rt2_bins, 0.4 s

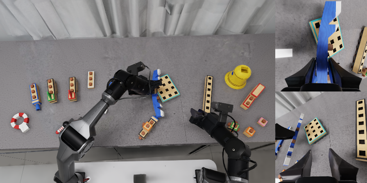R 247 -238 134, 76 30 -58, 1 -89 -45, 32. L 365 -71 89, 18 -50 -85, 4 -86 52, 23. Camera -6 -8 888, 42 1 -91, -2 -100 -2

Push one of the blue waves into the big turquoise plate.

0 133 143 134 158 133 131 173 140 112 122 110 138 150 255
